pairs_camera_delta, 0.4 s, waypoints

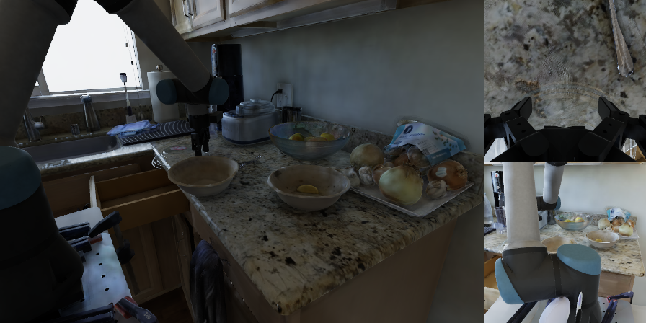R -150 -28 997, 4 93 36, -16 36 -92, 85. Camera 350, -4 -93 -36

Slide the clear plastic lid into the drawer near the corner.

position x=-42 y=-6 z=+20 rotation rx=-0.4 ry=-11.3 rz=-4.4 grip=-1
